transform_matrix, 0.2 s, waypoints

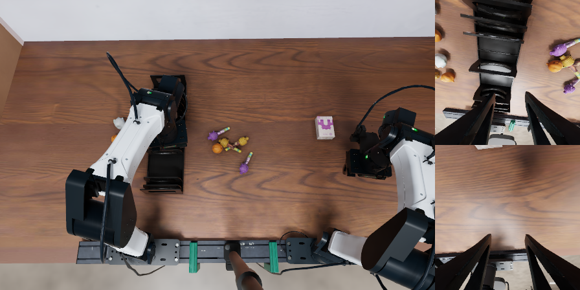R 215 -349 121, 0 0 -100, -11 -99 0, 50. L 294 176 134, -1 1 -100, 15 -99 -1, 46. Camera 19 36 899, 34 1 -94, 0 -100 -1
right matrix: 0.993 -0.114 -0.005 0.215 -0.114 -0.993 0.004 -0.349 -0.005 -0.003 -1.000 0.121; gripper: 0.050
left matrix: 0.989 0.151 -0.012 0.294 0.151 -0.989 0.012 0.176 -0.010 -0.013 -1.000 0.134; gripper: 0.046

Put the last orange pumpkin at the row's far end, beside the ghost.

right matrix: 0.993 -0.116 -0.005 0.215 -0.116 -0.993 0.004 -0.349 -0.005 -0.004 -1.000 0.121
left matrix: 0.895 -0.446 0.024 0.334 -0.445 -0.895 -0.019 0.045 0.030 0.006 -1.000 0.124; gripper: 0.050
